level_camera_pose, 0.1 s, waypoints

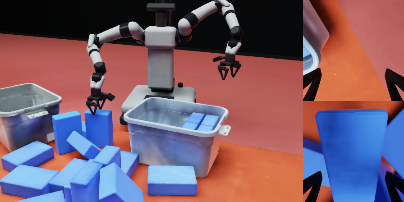R -318 643 1609, -2 100 0, -27 -1 -96, 89. L 449 459 1675, 0 100 0, 76 0 65, 89. Base. Camera 875, 0 34 94, 100 0 0
R420661652498600500473499404089 L612615669500600500576500565089 B500500500

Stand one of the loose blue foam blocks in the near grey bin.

R421668652500600500476499403089 L612615669499600500577501564089
